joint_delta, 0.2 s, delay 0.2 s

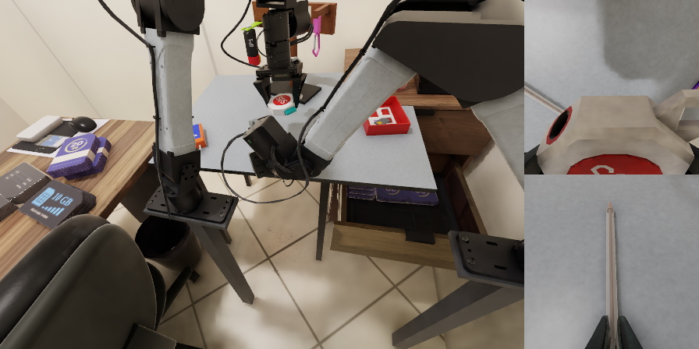R joints 78 132 70 24 32 23, 199 191 3, 66 53 -53, 63 -78 0, 7. L joints -24 113 92 -79 8 -20, 294 154 107, -21 -6 -98, -4 -100 7, 72. Camera -241 4 438, 62 29 -73, 28 -95 -14

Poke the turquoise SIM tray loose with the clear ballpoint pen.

R492520519499510499493 L495510511504497498459
